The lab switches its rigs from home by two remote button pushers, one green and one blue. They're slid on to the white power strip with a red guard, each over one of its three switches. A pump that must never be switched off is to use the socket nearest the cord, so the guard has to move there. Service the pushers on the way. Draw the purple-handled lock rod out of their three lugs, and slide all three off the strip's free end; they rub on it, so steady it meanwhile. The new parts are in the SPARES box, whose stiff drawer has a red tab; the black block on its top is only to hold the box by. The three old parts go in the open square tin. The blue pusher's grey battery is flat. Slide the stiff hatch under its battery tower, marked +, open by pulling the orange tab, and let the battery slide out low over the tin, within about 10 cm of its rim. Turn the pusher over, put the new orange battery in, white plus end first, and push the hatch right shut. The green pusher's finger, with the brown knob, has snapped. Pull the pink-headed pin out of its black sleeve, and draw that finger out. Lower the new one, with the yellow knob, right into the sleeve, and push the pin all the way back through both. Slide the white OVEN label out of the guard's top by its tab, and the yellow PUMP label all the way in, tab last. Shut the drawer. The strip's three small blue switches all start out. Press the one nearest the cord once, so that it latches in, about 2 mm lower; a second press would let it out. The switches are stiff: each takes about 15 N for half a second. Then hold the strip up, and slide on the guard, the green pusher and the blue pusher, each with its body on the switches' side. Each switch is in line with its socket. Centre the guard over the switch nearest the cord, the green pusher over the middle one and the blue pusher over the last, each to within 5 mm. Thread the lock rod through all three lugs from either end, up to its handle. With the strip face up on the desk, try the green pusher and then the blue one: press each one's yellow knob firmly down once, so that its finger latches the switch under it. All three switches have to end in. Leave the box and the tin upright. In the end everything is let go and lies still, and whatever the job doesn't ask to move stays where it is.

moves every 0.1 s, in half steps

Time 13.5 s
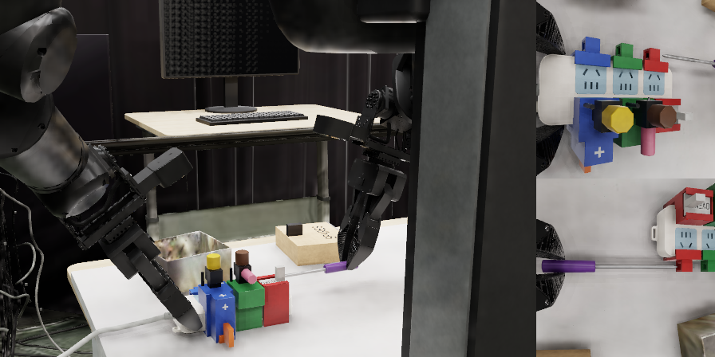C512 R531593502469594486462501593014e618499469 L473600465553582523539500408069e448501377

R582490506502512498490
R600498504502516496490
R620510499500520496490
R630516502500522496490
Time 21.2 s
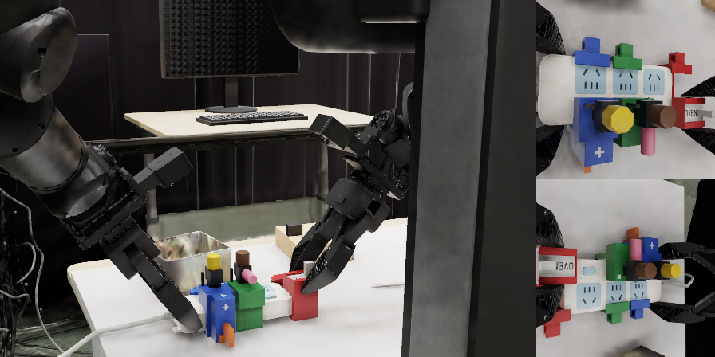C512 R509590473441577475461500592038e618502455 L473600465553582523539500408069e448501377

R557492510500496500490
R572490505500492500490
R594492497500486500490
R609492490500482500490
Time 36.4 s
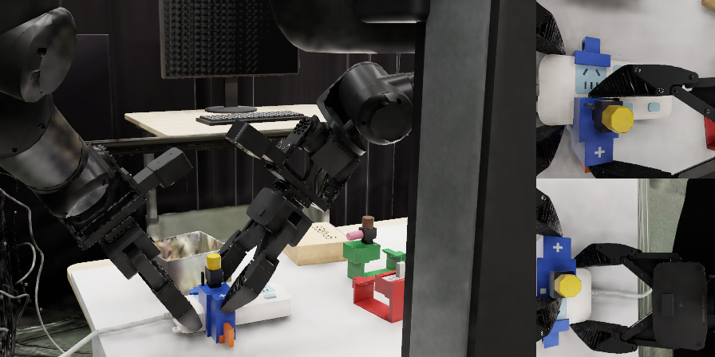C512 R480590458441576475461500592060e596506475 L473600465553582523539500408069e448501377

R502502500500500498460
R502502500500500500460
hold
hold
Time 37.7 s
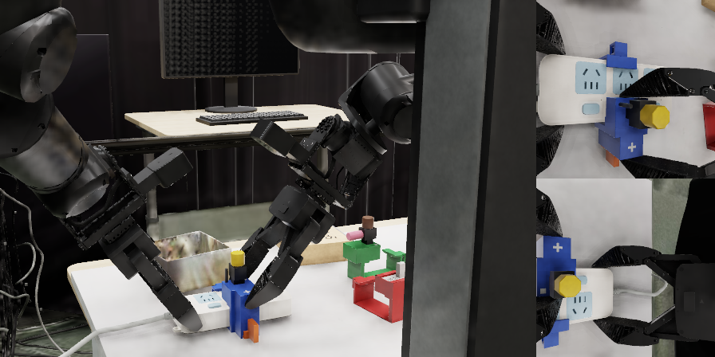C512 R489590461440576475461500592060e604503477 L473600465553582523539500408069e448501377

R549502520
R549502520
R549502520
R549502520
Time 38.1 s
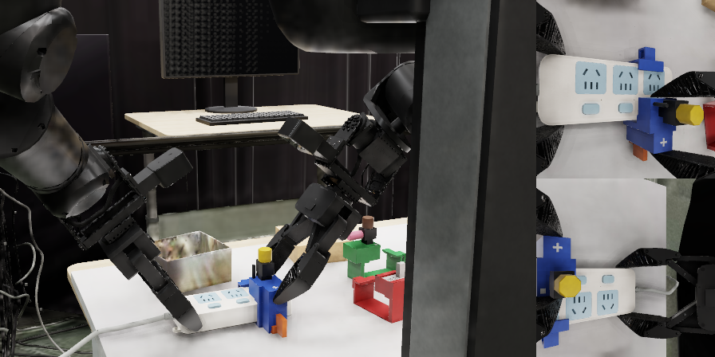C512 R498590465440576475461500592060e612499479 L473600465553582523539500408069e448501377

R549502520
R549502520
R549502520
R547500520
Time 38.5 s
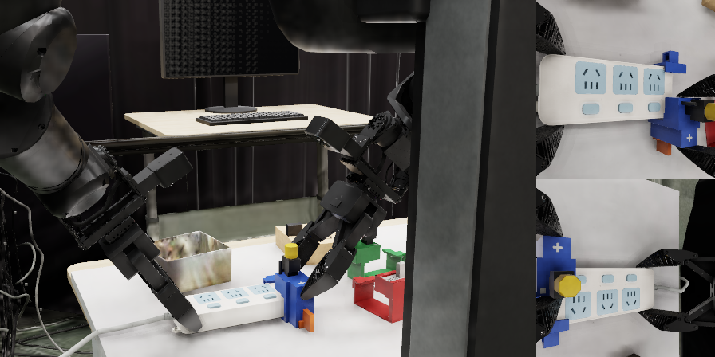C512 R506590469440576475461500592060e618495480 L473600465553582523539500408069e448501377

R547500520
R534486527500498498490
R522472534
R492456558500494502490 L502502500
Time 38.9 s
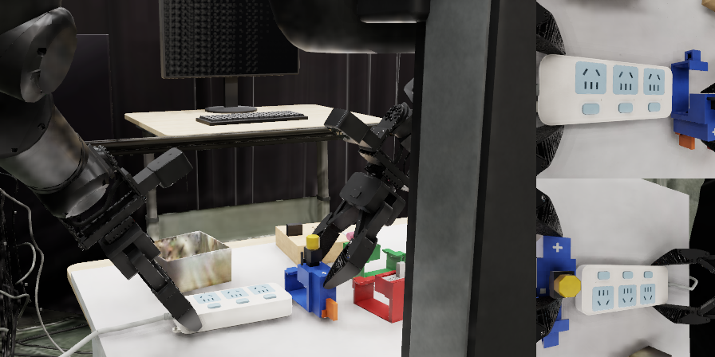C512 R514588475443577473459502591060e622490482 L473600465553582523539500408069e448501377

R472450578500490502490
R454470605504490502490 L502504500
R447490614504488502490e437520535
R450514608502488502490e423526530
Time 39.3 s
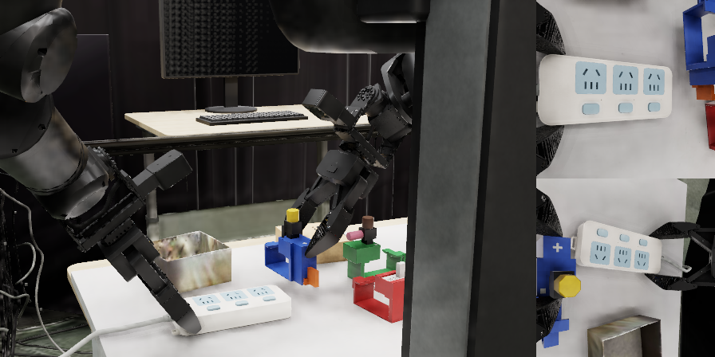C512 R507584493445577468451501587060e614491489 L473600464553582522539500408069e448501377

R452530603502492502490
R466534576 L502502502500500500524
R476528552502498500490 L502502500500500500524
R488518523 L502500500500500500521
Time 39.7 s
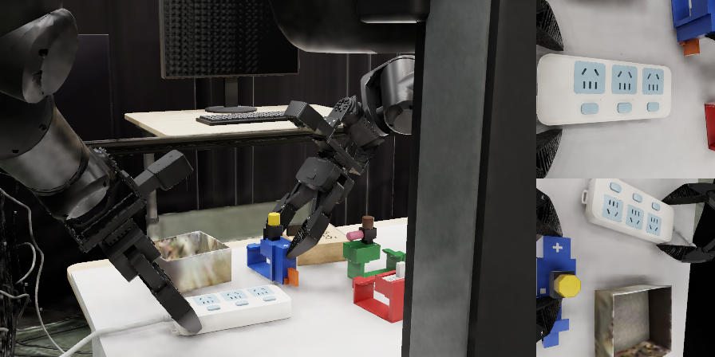C512 R501590507445577467448500585060e602494493 L473600465553582523539500408086e449501377

R493510510 L500500500500500500511
R496504500
R496502498
R498502498500498500523
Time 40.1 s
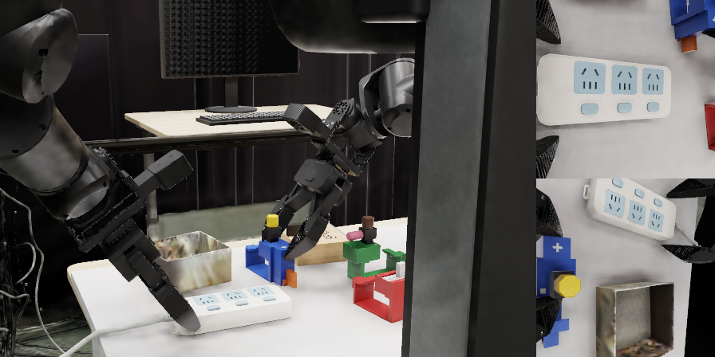C512 R500591508445577467448500585060e600495494 L473600465553582523539500408093e449501377

R498502498500498500523
R500500498500500500521
R498498498500500500510
hold
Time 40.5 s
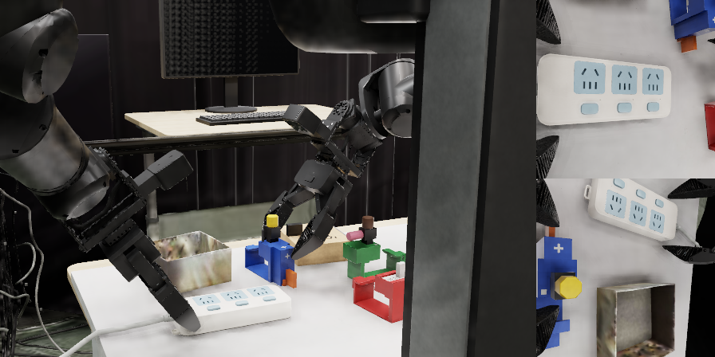C512 R501591508445577467448500585082e600495494 L473600465553582523539500408093e449501377

hold
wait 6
R504494502
R508488507
R521476516 L496494498
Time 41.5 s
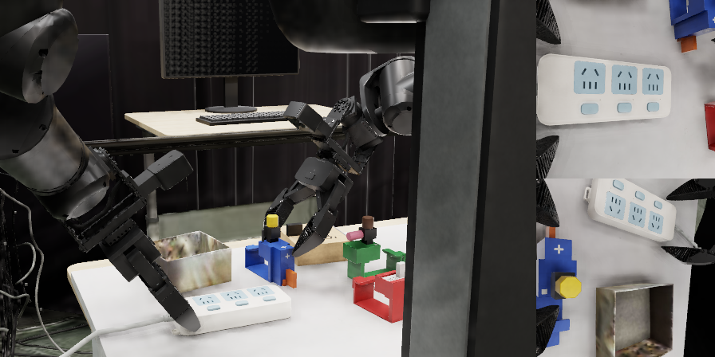C512 R501589508446577466447500585082e602494494 L473600465553582523539500408093e448501377

R530466522 L490488495
R547470544500506496500 L481472493
R558476559502510494500 L475460490
R572490582505512492500 L481450509
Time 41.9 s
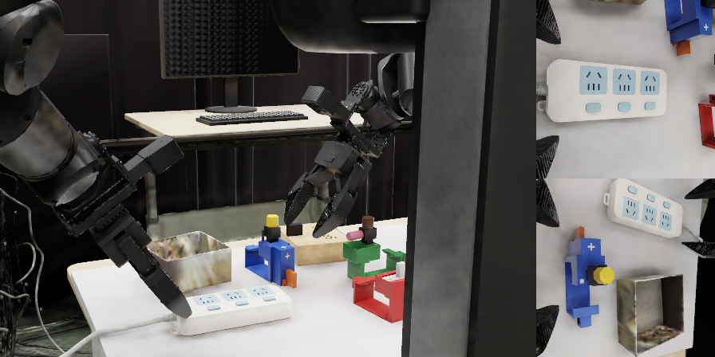C512 R511584517446579469451501587082e609490496 L470594464553582522539500408093e447499375

R579504592505516490500 L492444525500498500500
R586514603505520486460 L516438559504496498500
R586514605505520486460 L532438585504494496500
R581512600507518490460 L548434604504494494460
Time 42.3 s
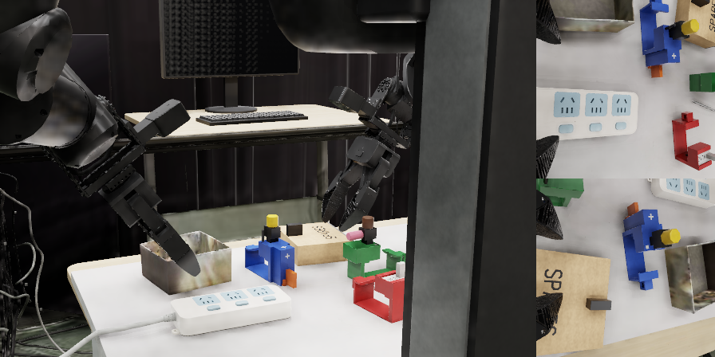C512 R528587536450584479462501593051e612486498 L473583476553581525543499410090e448501379

R575512592507516490474e500498504 L556434611504496494460
R559510567503514492488e496502502 L559440615506496494460
R537506545502510496495 L559448617506494494472
R518504521 L559462617504494494487
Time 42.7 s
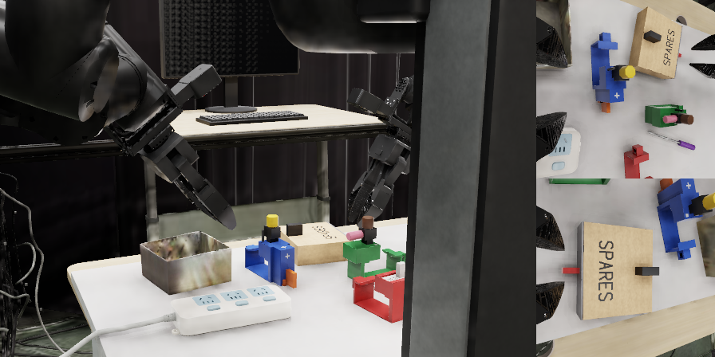C512 R539589548452587485470500595033e612485499 L485572499555578529547500412046e454507395

R505500510 L561474617504496494494
L561486619502496496500
L561494621502494496500
L556512611504494494500
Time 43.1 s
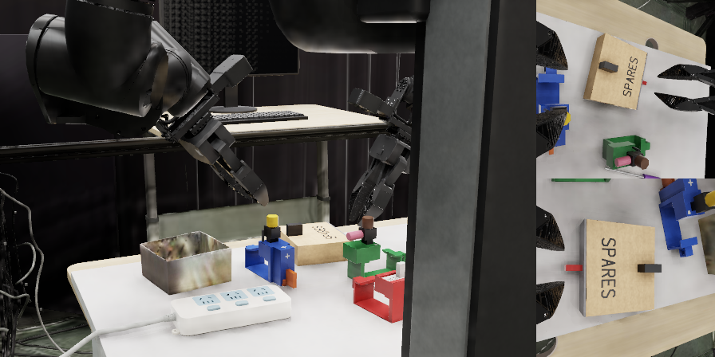C512 R539589549452587485470500595033e611485499 L495570520556576533550500413043e461509414

L549530598502494494500e511480595
L535546569500496496500e498478576
L520552550500498500500
L512542525
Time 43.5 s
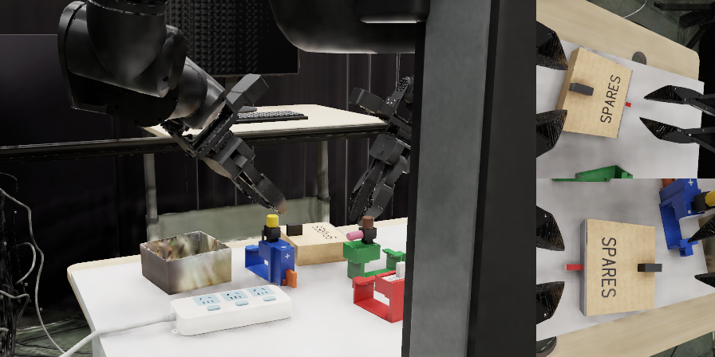C512 R539588549452587485470500595033e611485499 L503578535557573536553501415043e463506429

L507526511
L502510506e483492511
Le482494505
L494502500
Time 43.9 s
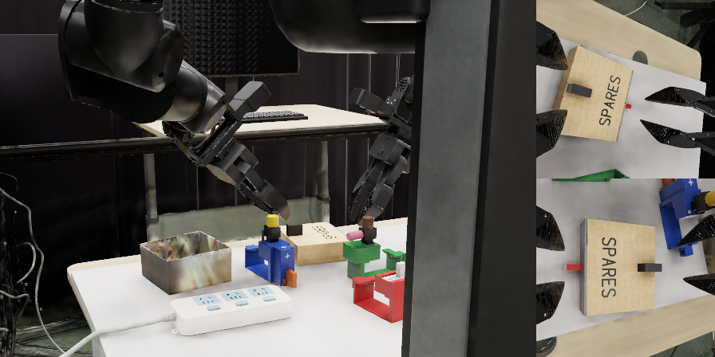C512 R539588549452587485470500595033e611485499 L504581537558573536553500415043e462504433

hold
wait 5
R498504500 L502504502
R496508500 L506508504
R490518497 L514516507
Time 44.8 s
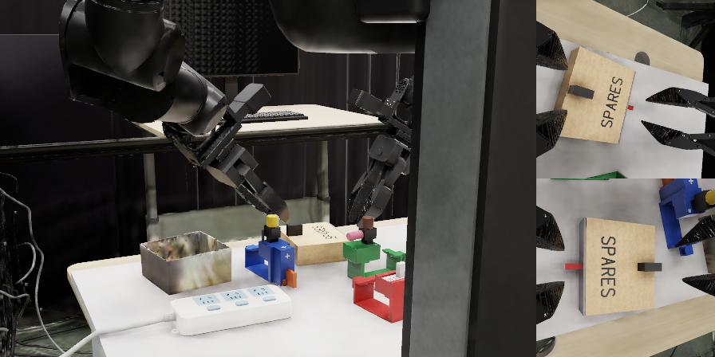C512 R538590549452587485470500595033e610486499 L504583537557574536553500415043e463504434

R486526497 L519522509e496488524
R482532495 L521526512e496484530
R482532495 L517528509
R488526495 L515522507
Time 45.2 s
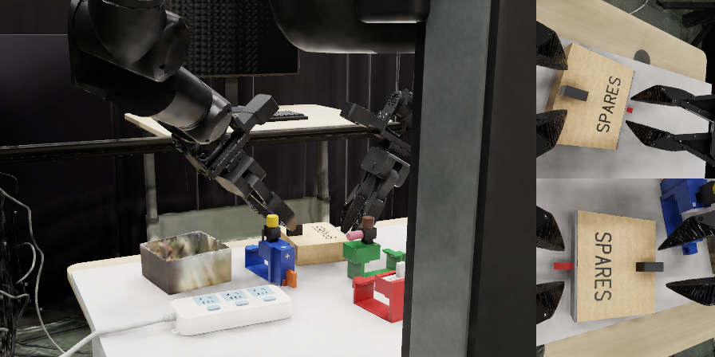C512 R535595548452587485470500595033e605489499 L508588540557574536553500415043e463501439

R492520497 L516514505
R496512502 L508508505
R496506500 L506504502e487490511
R500502502500502500467 L504502500500500498460e485492507
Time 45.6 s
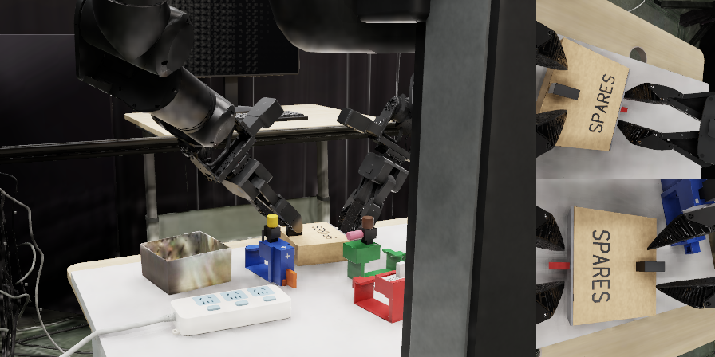C512 R534597548452587485470500595029e602490499 L510589541558573537554500416038e464500441

R500502500500502500467 L496504498500502502460
R500502500500502500477 L498504498500500500468
R500500500500500500494 L500500498500500500486
R500500500500500500493 L500500500500500500486
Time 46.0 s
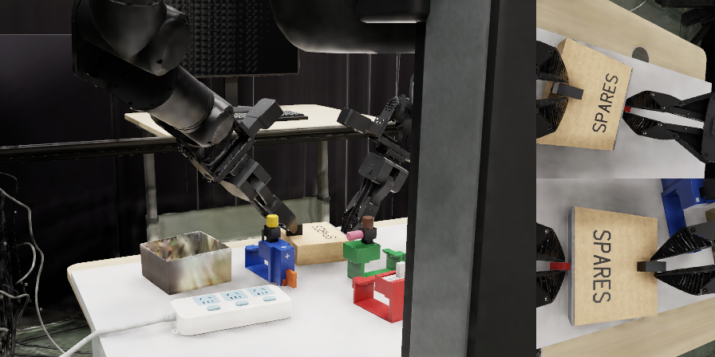C512 R534597548452587485470500596008e602490499 L510589541558573536553500415015e463500442

R500500500500500500493 L500500500500500500486
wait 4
R504500500
R510500503
R524500506
R535502511
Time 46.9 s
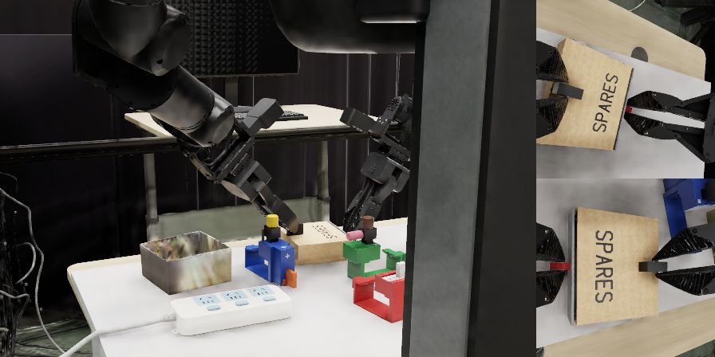C512 R536597549452586485470500595008e603489499 L510589541558573536553500415015e463500442

R547502514
R553502514
R557502516
R555502516
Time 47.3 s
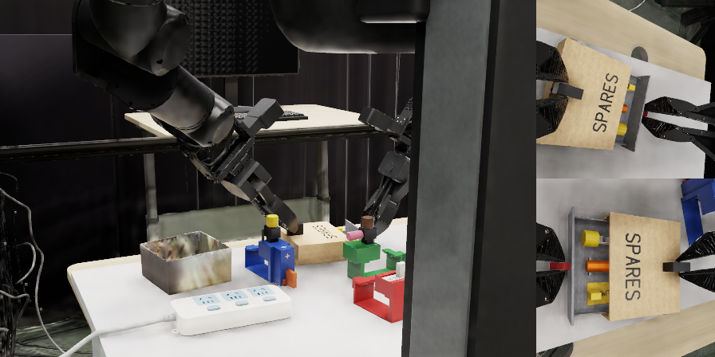C512 R545597551452586485470500595008e604488500 L510589541558573536553500415015e463500442

R553502514
R551502514
R541502511
R531502508
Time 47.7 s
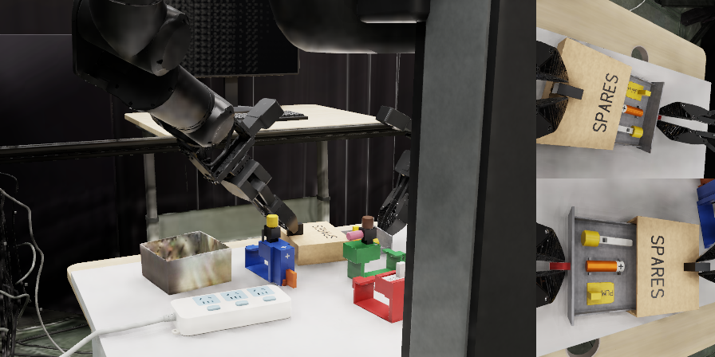C512 R553597554452586485470500595008e604487501 L510589541558573536553500415015e463500442

R518502503
R512502501
R506502500
R506502500
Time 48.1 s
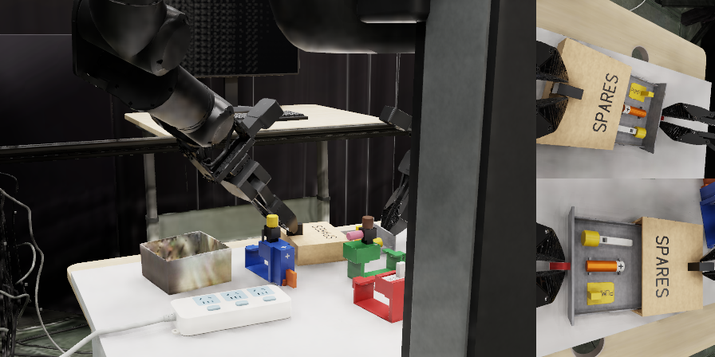C512 R554597554452586485470500595008e604487501 L510589541558573536553500415015e463500442

R506502500
R506502500
R504502500
R504500498
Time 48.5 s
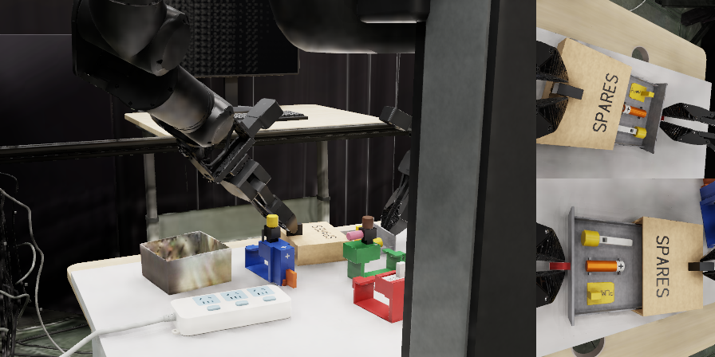C512 R554597554452586485470500595008e603487501 L510589541558573536553500415015e463500442

R506500498
R506502498
R506502498
R504502498
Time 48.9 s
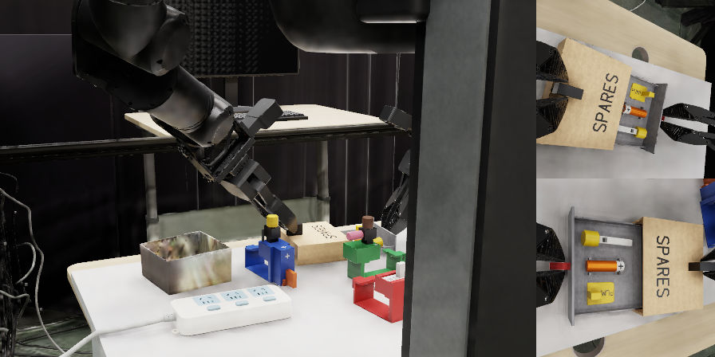C512 R554597554452587485470500595008e604487501 L510589541558573536553500415015e463500442

R504502498
R504502498
R504502498
R504502498500502500525 L502500500500500500524
R504502498500502500525 L502500500500500500524
R504502498500500500521 L502500498500502500520
R502502500500500500509 L502500498500502500508
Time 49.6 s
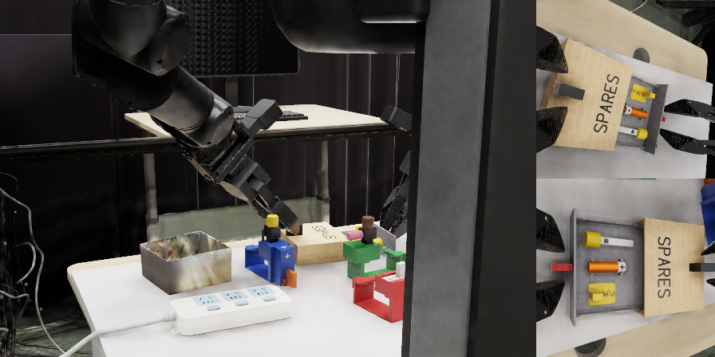C512 R555597554452587485471500596031e604487501 L509589541557573536553500415037e463500442

hold
L504498500
L504498500
L504498500
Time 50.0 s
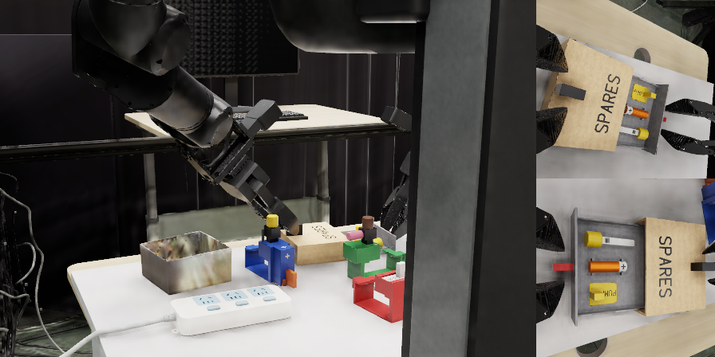C512 R555597554452587485471500596032e604487501 L509590541557574536553500415037e463500441

L504498500
L506496500
R504492500 L500492496
R506486502 L494486494
R518472503 L483476485
R524462504 L473466480
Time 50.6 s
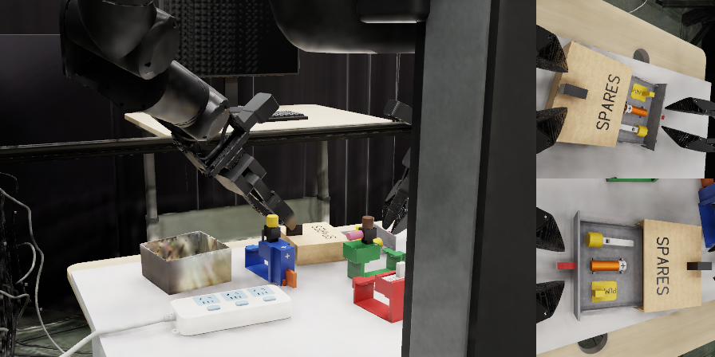C512 R557593555452587486471500596032e609485501 L507586539557574536553500415037e459501438

R526458506 L466454475e441502459
R520462504 L462448471e435498457
R514476501 L463448455504502496540
R508488499 L472444440507500490540
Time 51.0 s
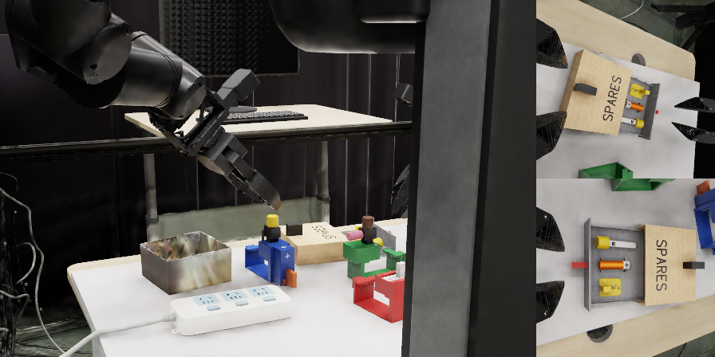C512 R560587557452587486471499596032e615482500 L500575532559571537553501415056e448501427

R502496496 L478466414507500486535
R502498496 L483478400509500483517
L486518397509500481506
L487550403511500481500
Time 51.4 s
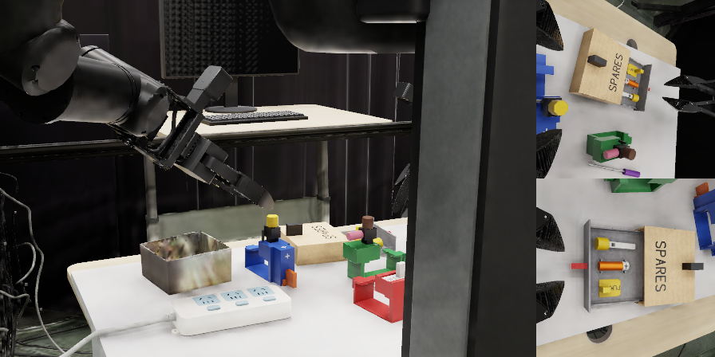C512 R560586557452587486471500596032e616482500 L497572514568560543552502415082e441502408

L490568423507500485500
L492570443503500488500
L496544474500498494500
L499526486498498496500
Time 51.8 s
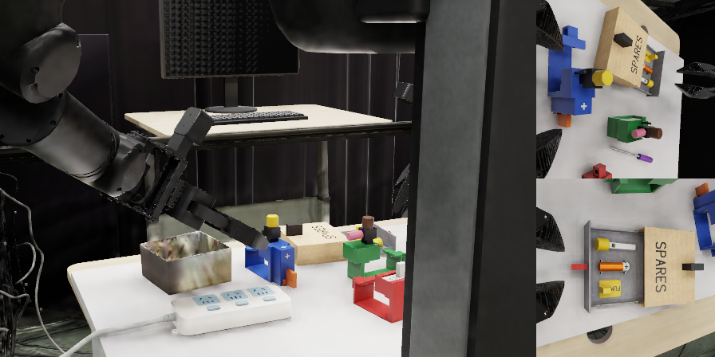C512 R560586556452587486471500596032e616481500 L495583505572554544552500415082e442503402

L502506496
L502502498
L504498500
hold
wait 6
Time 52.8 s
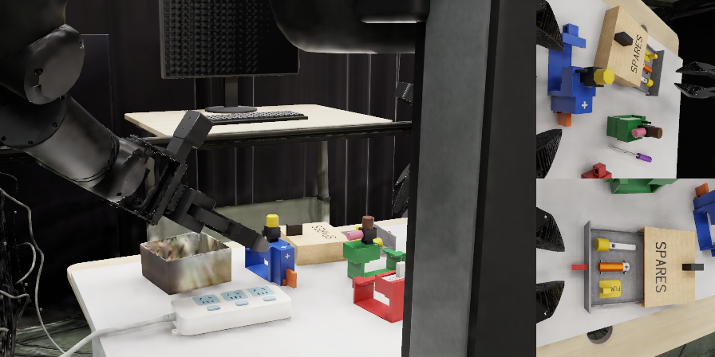C512 R561586556452587486471500596032e616481500 L495584505572553544552500415082e443504403

L504502500
L508504505
L515510509
L523514516
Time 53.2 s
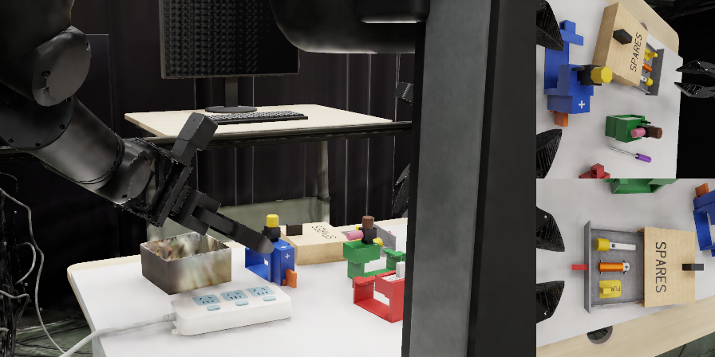C512 R561586556452587486471500596032e616481500 L498585506572553544552499415082e445504404

L527518518
L529520518
L523518516
L519514513
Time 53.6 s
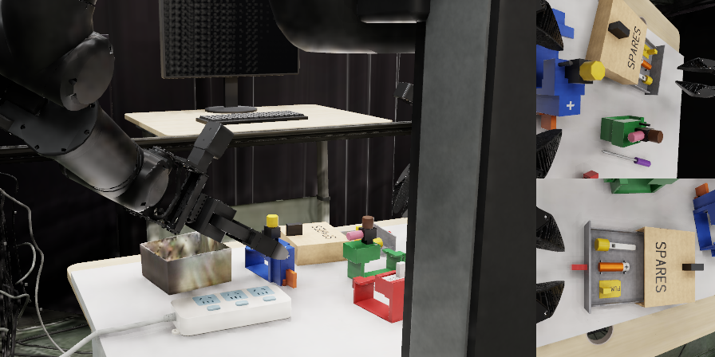C512 R561586556452587486471500596032e616481500 L503589509573553544552499415082e449506409

L509508511
L506504506
L502502504502502502460
L500502502502502502460
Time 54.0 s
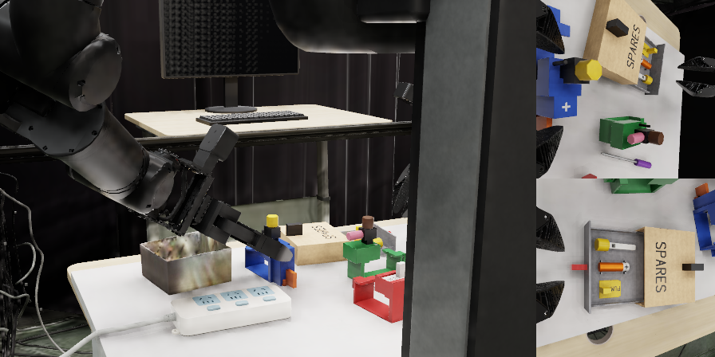C512 R561586556452587486471500596032e616481500 L505590510573553544552500414068e450506410

L498500502500500500460
L498502500500500500460
L498502500500500500460
L498502500500500500460
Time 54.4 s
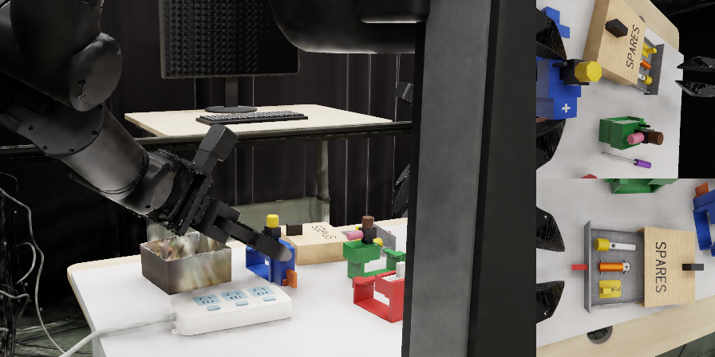C512 R561586556452587486471500596032e616481500 L505589510573553544551500414060e450506410

hold
hold
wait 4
R488498493500502502493 L498494500
R477496486500504504493 L500488500
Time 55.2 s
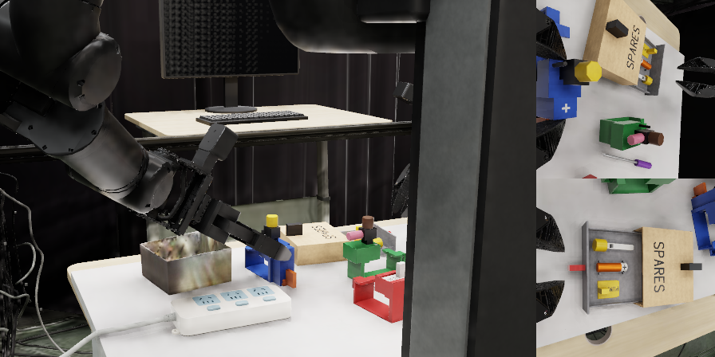C512 R559586555451586486472500596029e617481499 L504589510573553544552500414060e449506409

R448490466501508510495 L500460500500492502490
R427486452501512514500 L502436502500484502490
R405482433501514518500 L488416503500472500490
R393480426500518522500 L474412504500462502490
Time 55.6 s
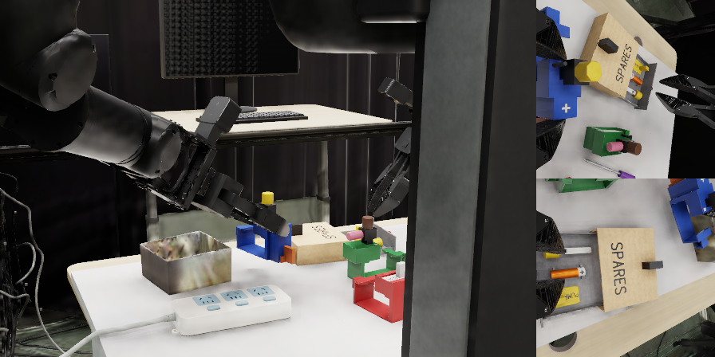C512 R543583546441581493483496599026e623482493 L501578510563556554565499424060e446505399

R388478417498518524500 L440432503500454502490
R392480420498516522500 L415450506502450500490
R390478421498516522500e500536450 L385480505502446500490
R388476421498518524500e490546445 L373494506504446498490e536500445
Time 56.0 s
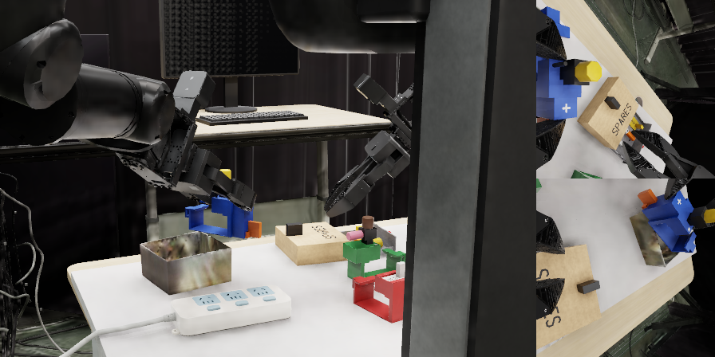C512 R521578532429570502497495600026e625487485 L482571512539556573588500453060e448503385

R388476421498518526500 L377504505504450498490e541504459
R391478424496516524500 L389502508504454498490
R391478424496516524500 L419502506504468498490
R389478423496516526500 L446500504504478498490
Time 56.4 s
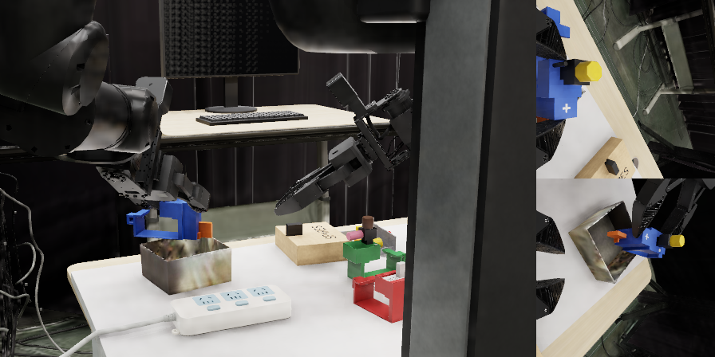C512 R499573517418557511511497599026e620496475 L463572513518554582598501479060e454504380

R397488432496512522500 L474498502502490498490
R406498447497510518500e442546449 L492496501
R424510472499508510500e441538463 L498494502
R437518487498506506500 L500496502
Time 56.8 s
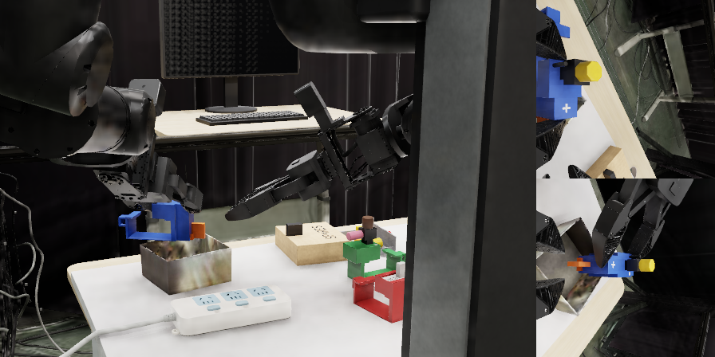C512 R482573508413548515517500599026e610504467 L460572513516554583598500481060e455504380

R458516503 L500496502
R469510506 L500494502
R485506507 L500494502
R492502503 L500494502
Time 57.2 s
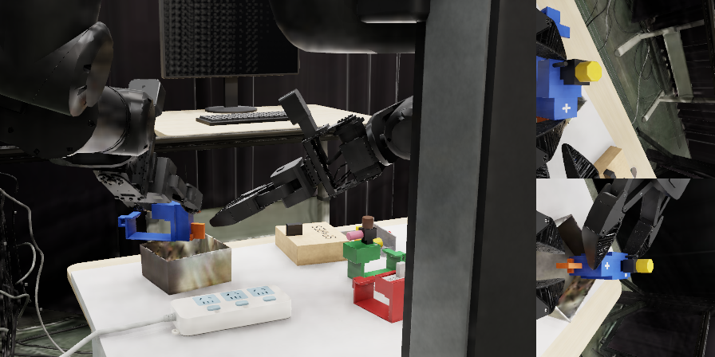C512 R476576508413547516518501598026e604506466 L460572513516554583598500482060e455504380

L500494502
L500494502
L500494502
L500496502
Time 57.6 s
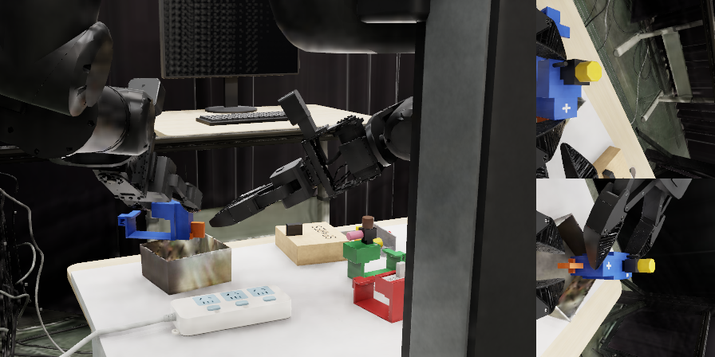C512 R476576508413547516518501598026e603506466 L460572513516553583598500481060e455504380

hold
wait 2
R496502502
R492506501
R484510501
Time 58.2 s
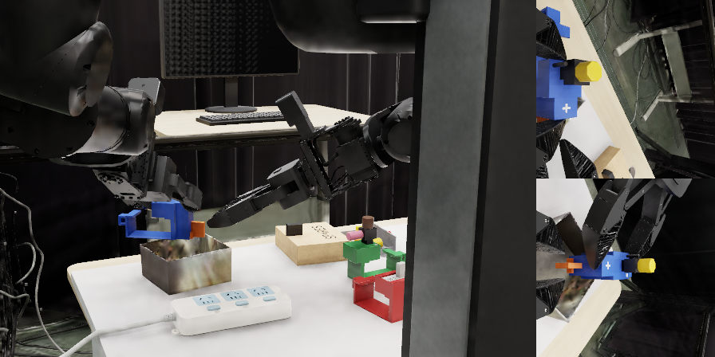C512 R474577509413547516518501598026e602507467 L460572513516553583598500481060e455504380

R478514502
R476514504
R476516504
R482512503
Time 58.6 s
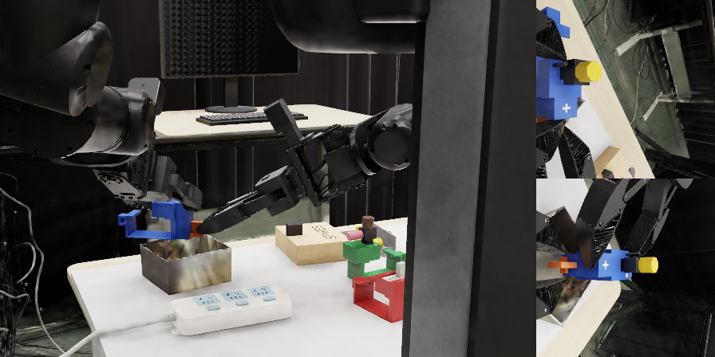C512 R470579510413547516519500598026e597508467 L460572513516553583598500481060e455504380

R488508501
R494504500
hold
R498500498500498498474
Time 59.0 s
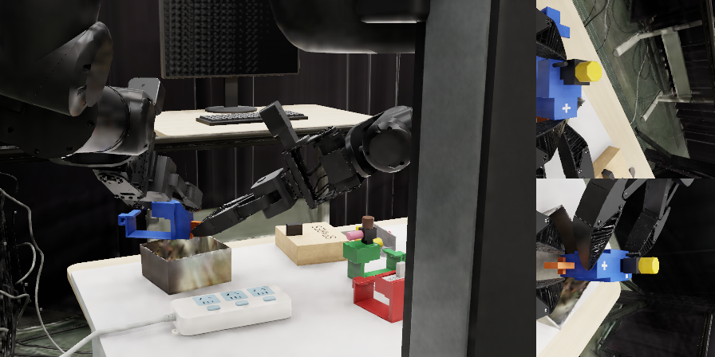C512 R468580510413547516519500598026e595508467 L460572513516553583598500481060e455504380

R500500500500498498474
R498496500500500500483
R500498500500500500494
R500498500500500500494
R500498498500500500494
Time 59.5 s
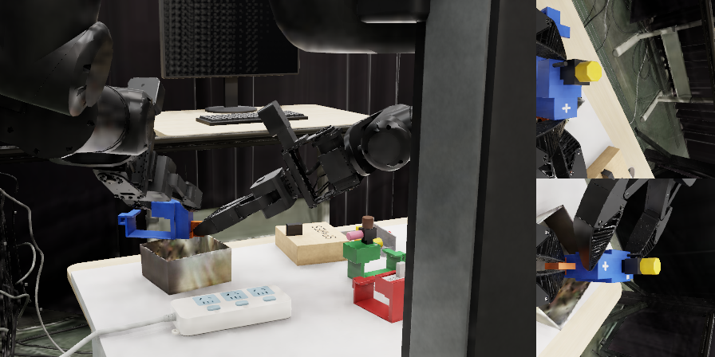C512 R468580510414548516518500598007e595508468 L460572513516553583598500481060e455504380

hold
hold
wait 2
R504498498
R508498499
